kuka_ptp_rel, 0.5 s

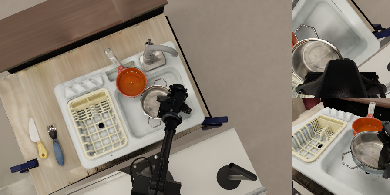R joints -37 -11 37 2 67 9, 174 -131 139, -6 5 -100, -74 -68 1, 9. Camera 30 12 1444, 15 -7 -99, -41 -91 0

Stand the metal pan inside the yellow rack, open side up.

PTP_REL {A1 -0.07, A2 -0.22, A3 -0.29, A4 -0.02, A5 0.28, A6 -0.11}
GRIP(0.0)
